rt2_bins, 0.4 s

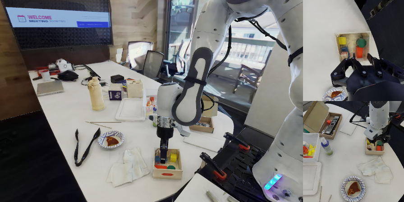R 374 149 86, -15 14 -98, -66 73 21, 51. Camera 36 527 642, 67 -59 -46, -65 -76 2

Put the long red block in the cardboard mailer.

0 125 132 112 126 125 131 145
